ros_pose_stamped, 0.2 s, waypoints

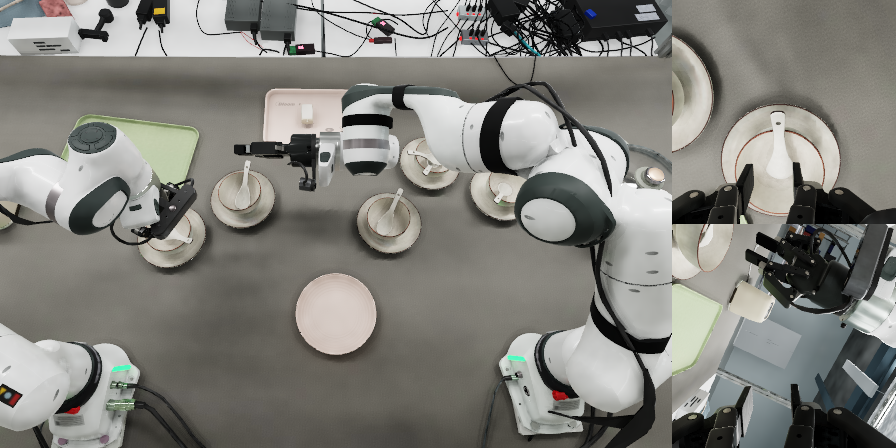R 463 181 255, 2 100 0, -46 1 89, 36. L 327 362 151, 0 1 -100, -88 48 1, 36. Camera -52 2 1039, 39 -4 -92, -3 -100 3
right_pose: {position: {x: 0.4632, y: 0.1812, z: 0.2554}, orientation: {x: -0.162, y: 0.689, z: 0.684, w: 0.176}}
right_gripper: {position: 0.0358}
left_pose: {position: {x: 0.3268, y: 0.3618, z: 0.1510}, orientation: {x: -0.508, y: 0.861, z: 0.003, w: 0.000}}
left_gripper: {position: 0.0364}

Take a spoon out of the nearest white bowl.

right_pose: {position: {x: 0.4653, y: 0.1823, z: 0.2562}, orientation: {x: -0.157, y: 0.689, z: 0.685, w: 0.176}}
right_gripper: {position: 0.0362}
left_pose: {position: {x: 0.3223, y: 0.3544, z: 0.1424}, orientation: {x: -0.508, y: 0.861, z: 0.003, w: 0.000}}
